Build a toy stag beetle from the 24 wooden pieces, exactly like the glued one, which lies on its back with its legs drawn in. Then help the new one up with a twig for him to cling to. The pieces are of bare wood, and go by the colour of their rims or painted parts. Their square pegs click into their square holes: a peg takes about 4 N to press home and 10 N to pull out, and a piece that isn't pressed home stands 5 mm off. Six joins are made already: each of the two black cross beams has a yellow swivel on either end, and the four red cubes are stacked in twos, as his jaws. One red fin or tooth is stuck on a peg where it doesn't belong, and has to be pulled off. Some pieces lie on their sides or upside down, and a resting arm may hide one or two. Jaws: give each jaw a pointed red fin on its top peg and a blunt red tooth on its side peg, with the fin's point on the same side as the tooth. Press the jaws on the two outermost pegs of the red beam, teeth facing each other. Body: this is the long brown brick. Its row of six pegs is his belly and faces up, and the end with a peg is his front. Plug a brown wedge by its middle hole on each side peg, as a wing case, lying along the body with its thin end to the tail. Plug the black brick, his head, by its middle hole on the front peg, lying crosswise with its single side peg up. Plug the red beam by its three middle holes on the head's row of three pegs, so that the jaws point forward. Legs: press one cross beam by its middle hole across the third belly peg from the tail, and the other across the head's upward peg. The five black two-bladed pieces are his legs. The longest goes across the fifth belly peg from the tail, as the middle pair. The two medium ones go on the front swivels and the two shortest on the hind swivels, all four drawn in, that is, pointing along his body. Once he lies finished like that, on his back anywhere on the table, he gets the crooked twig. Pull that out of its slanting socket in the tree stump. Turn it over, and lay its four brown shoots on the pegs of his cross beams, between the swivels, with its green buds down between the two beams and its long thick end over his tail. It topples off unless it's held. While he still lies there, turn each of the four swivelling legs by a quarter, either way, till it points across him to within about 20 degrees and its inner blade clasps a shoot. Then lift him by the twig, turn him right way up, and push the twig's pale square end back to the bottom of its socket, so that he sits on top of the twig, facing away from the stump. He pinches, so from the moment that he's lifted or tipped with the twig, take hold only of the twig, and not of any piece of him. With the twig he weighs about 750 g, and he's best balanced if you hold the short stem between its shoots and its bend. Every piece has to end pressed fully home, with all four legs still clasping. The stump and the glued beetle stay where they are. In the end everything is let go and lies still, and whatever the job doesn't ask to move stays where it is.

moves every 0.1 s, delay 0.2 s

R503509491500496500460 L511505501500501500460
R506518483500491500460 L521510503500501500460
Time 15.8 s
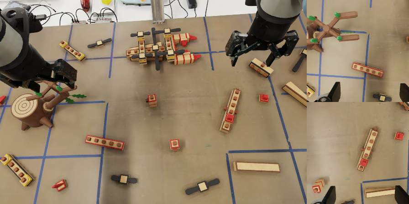C565 R557621328501599490600499494088 L429611310500600509600499508087

R512535465501479500460 L543520506499503500460
R518550451501469499490 L562529509499504500490
R523563438501456499472 L578537511499506501460
R526571430501446498486 L590542512498508501465
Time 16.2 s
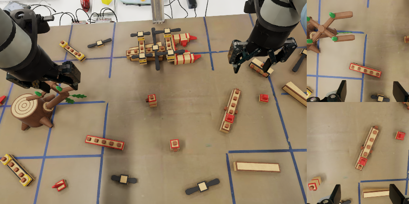C565 R559626323502599490600499504060 L436614311500600509600499507056

R527575427500439497500 L597546512498509501474
R527576426499435497500 L600547513498510501474
R527577425498433496500 L602547513498511501488
R527577425497432496500 L603548513498511501500
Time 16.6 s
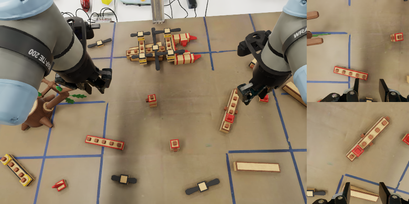C565 R565643307507599493588497548047 L457624314500600508600500500022

R527577424496433495500 L603548513498512501500
R527578424495435495500 L603548513498512501500
R525572429495443495500 L603548513498512501500
R523566435495452495500 L604548513498513501500
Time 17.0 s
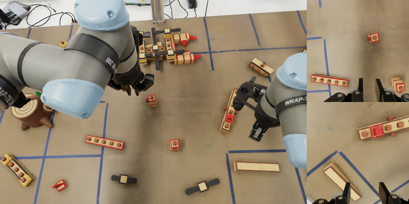C565 R572662289514599496549496587046 L482635318500600506600501491021

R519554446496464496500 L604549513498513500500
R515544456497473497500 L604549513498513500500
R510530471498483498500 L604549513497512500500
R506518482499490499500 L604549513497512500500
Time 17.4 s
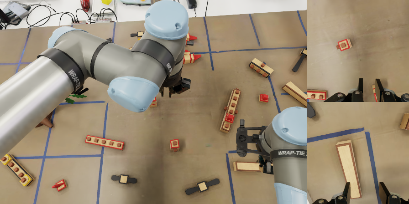C565 R577677274519598499512499599046 L506646321500600504598501480021

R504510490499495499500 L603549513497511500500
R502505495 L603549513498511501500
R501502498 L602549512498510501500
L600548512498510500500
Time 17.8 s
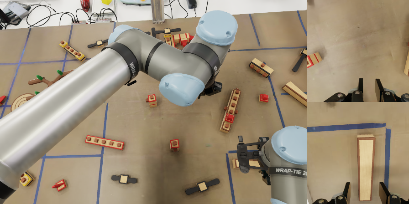C565 R578681270519598499504500600046 L531658325500600502596500471021

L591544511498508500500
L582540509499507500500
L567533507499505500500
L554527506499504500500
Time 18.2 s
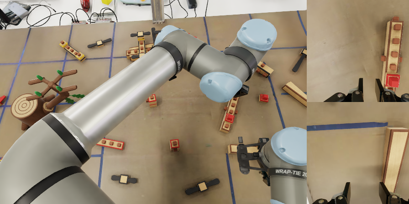C565 R579681270520598499504500600046 L554668328500600501593500463021

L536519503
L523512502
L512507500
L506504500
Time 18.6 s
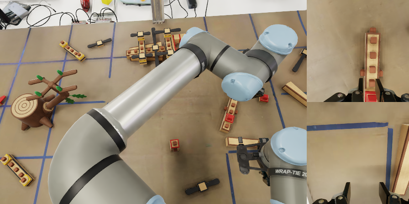C565 R579682269520598499503500600046 L566674330500600500592500460021

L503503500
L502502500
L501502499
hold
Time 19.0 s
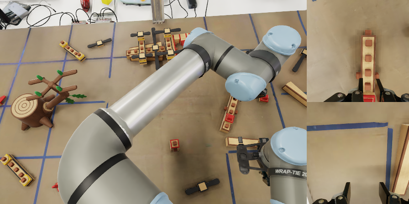C565 R579682270520598499504500600046 L567675330500600500592500460021

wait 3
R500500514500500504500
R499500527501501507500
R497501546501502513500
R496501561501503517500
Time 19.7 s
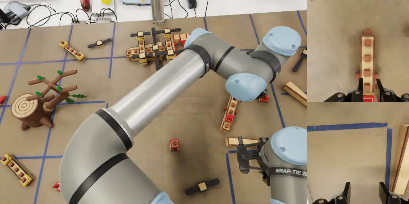C565 R578681271518598499504500600046 L568676329500600500592500460021

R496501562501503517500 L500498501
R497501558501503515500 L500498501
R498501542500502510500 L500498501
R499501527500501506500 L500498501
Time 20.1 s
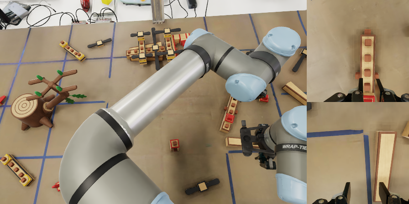C565 R577682284505600499506500600046 L568676329500600499592500460021

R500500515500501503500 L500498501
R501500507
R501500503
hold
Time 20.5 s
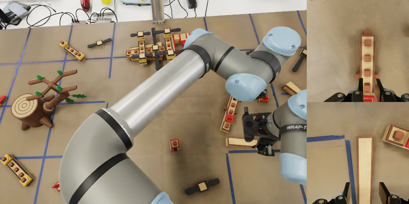C565 R577682291500600499507501600046 L568675329500600500592500460021

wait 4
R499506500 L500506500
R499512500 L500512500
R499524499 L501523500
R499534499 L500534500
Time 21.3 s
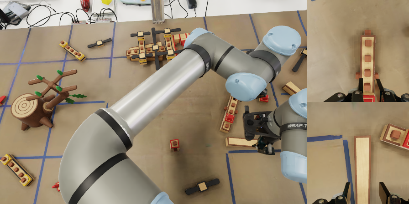C565 R577682291500600500507500600046 L568675330500600500592500460021

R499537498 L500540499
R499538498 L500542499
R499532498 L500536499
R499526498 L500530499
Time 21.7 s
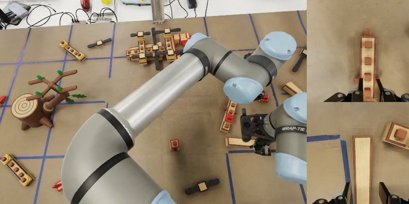C565 R577690292500600500507500600046 L568682330501600500592500460021

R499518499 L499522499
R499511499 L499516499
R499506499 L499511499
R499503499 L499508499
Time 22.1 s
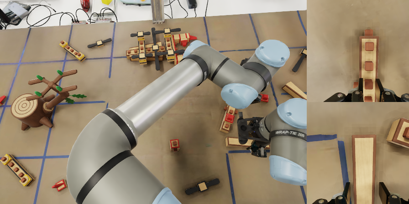C565 R577696291500600500507500600046 L568687330501600500592500460021

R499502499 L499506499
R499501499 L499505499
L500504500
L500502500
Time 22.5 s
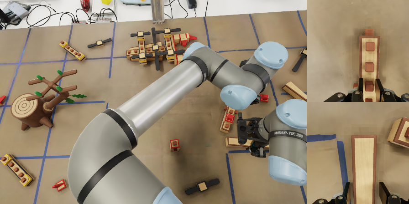C565 R577696291500600500507500600046 L568689330500600500592500460021

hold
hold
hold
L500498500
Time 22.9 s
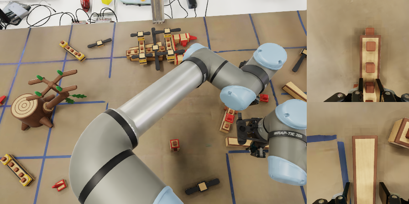C565 R577696291500600500507500600046 L568690329500600500592500460021

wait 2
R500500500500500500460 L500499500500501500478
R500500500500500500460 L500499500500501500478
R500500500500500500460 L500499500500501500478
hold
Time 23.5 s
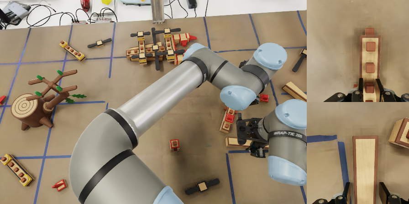C565 R577696291500600499507501600046 L568690330500600500592500460021

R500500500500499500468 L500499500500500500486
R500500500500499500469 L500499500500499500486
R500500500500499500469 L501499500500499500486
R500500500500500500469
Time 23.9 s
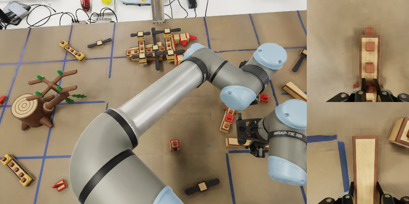C565 R577696291500600499507501600032 L568690329500600499591500459014

R500491500
R500482500
R505463500501506503490
R510448501501512506490
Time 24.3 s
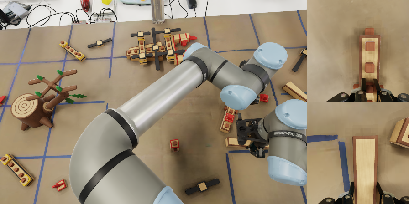C565 R577696291500600499507501600032 L568689330500600500592500460014

R523431500501526513490 L500494500
R534418499500539519490 L500486500
R541413498498550524490 L500477498500499494490
R545412498496557528490 L501469497499497489490
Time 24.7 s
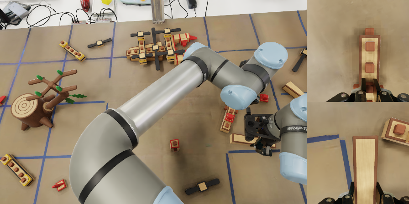C565 R580683291493600500520501598032 L568689330500600499592500460014

R546415504492560530490 L503471492496493475490
R547419509489561532490 L504476489493489463490
R537444527484560533490 L506483486491487455490
R527467543481559534490 L506488484489486451490
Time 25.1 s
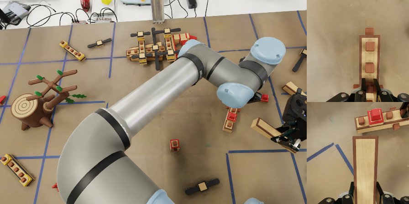C565 R591662291471596504560515578032 L569682328513599498592487464014

R505501552477557534490 L505491483489487454490
R487528556474554535490 L504493484489489458490
R473545552474547532490 L503495485490491466490
R465553546474541529490 L502496487492493473490
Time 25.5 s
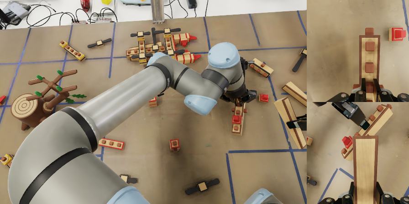C565 R595656301448585509581545538032 L571680325550586493583450477014

R465549537479531523490 L501497490494496482490
R468543528483523518490 L500498494496497489490
R477530519489515512490 L499499496498499494490
R485519511493509507490 L499501498499499497490
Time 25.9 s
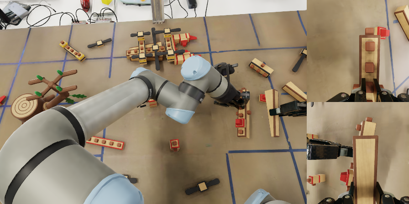C565 R588668312433573513574567501032 L571679322568573491572432485014

R492511506496505504490 L499502499
R496506503498502502490 L499502500
R498503502 L499502500
R499502501 L499502500
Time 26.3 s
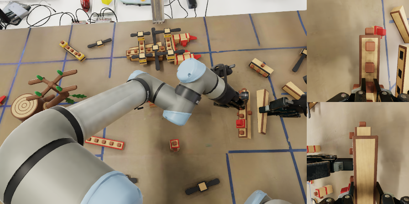C565 R584672314430570514570571492032 L571679322570571491570430486014

L499502500
hold
hold
hold
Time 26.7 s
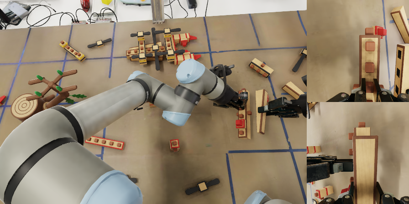C565 R584673314430570514569572492032 L571679322570571491570430486014

hold
R498502501
R495504501
R493507502
R490509502500499500490
R490510501
R489510501
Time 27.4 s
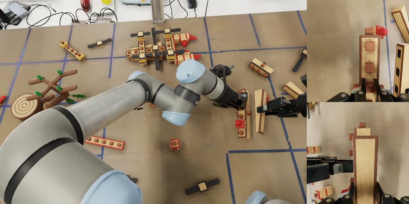C565 R583674315430570514570571492032 L571680322570571491570430486014

R491509501
R493507501
R495506500
R496504500
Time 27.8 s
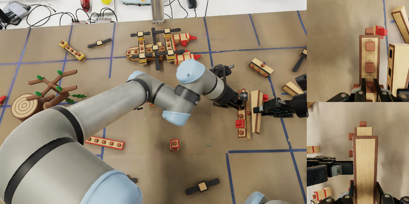C565 R581676315430570513570571492032 L571680322570571491570430486014

R496504500
R496503500
R496503500
R497503500
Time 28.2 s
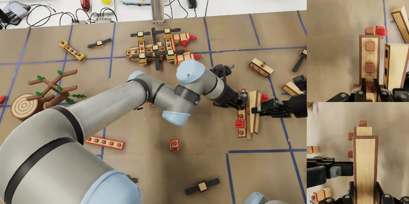C565 R580677316430570513570571493032 L571680322570571491570430486014

R498502500
R498502499
R498502499
R498501499
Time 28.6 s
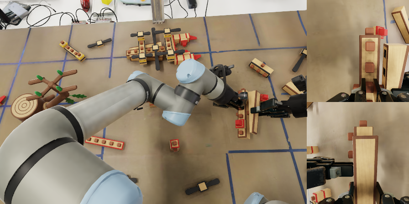C565 R580677316430570513570571493032 L571680322569571492570430486014

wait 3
R499501500
R498502500
R497503500
R496504501500500501490
R496505501
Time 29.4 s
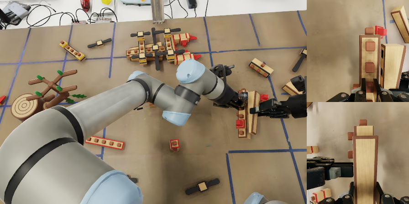C565 R579678316430570513570571492032 L571679322570571491570430486014

R495505501
R496504501
R497503501
R499502500
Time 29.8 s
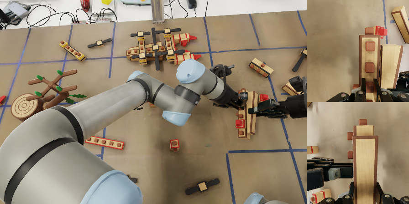C565 R578679316429569513569572492032 L571680322570571491570430486014

hold
hold
hold
R501500500500500501514
R501499500500500501511
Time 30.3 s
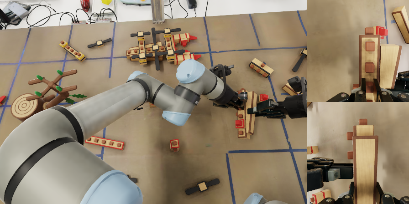C565 R577679316429569513569572492032 L571680322569571492570430486014

R501499500500500501511
R501499500500500500511
R507493499500500500509
R513488498
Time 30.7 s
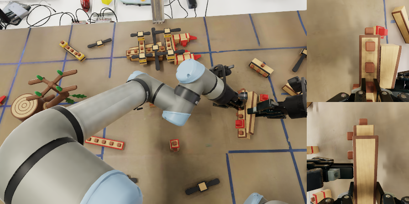C565 R577679316429569513569572492043 L571680322570571491570430486014

R524483507501504494500 L489497501500500501490
R533479516503509488500 L477494502501500503490
R532489535507519476500 L453489503501501508490
R528500549510526466500 L431484505502500512490
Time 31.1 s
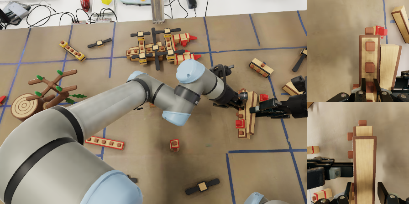C565 R581677316430570514570571491042 L570679322569571491570430486014

R519504544510524470500 L440486504501500511490
R513509549513529465500 L428484505502500515490
R511510552515533462500 L419482505502500518490
R511513557518537457500 L406480506502500523490
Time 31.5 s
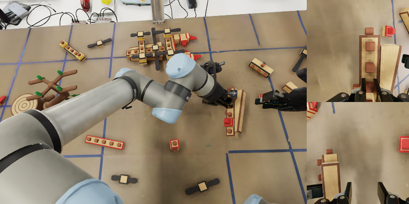C565 R587677327454584530583552481042 L556676323563577492576437485014

R511514560521541454500 L396477506503500526490
R511513564524543453500 L390476506503500528490
R510513565527543452500 L387475506503500530490
R509511563527540456500 L386474506503501530490
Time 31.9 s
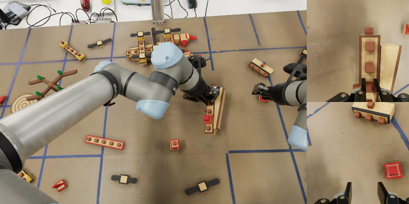C565 R591682340497588548589524461042 L534671325547588494586452484014

R507510560526535461500 L385474506503501530490
R504509550521528469500 L386474506503501528490
R503509542517521476500 L388474506503500527490
R501507528511514484500 L398476505502500523490
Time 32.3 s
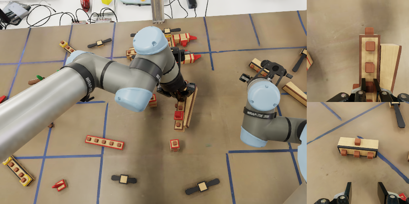C565 R594686355544569558577503437042 L507664326524597497595476483014

R500505518507508490500 L408478504502500519490
R500502510504504495500 L425482503501500515490
R500501505502502497500 L440486503501500511490
R500500502 L459491502500500507490
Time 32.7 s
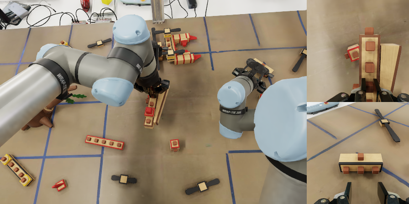C565 R594687362559557558570500429042 L484659328506600499598494482014

L474495501500500504490
L485497500
L492499499
L496500499
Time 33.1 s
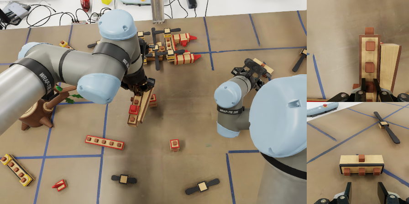C565 R594687363560556557569500428042 L474656328501600500598499482014

L497500499
L498501499
hold
hold
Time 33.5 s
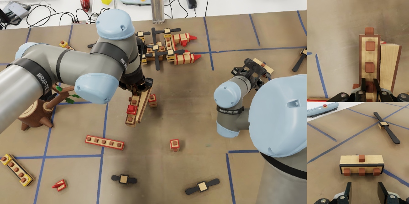C565 R594687363560555558569500428042 L473656328500600499598500482014

hold
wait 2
R504503504500500500480
R507506508500500500480
R513513515500500500480
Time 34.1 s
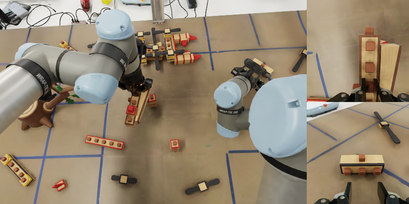C565 R594687363560556558569500428042 L473657328500600499598500482014

R519519520
R521521522500500500493
R522522522
R519519518
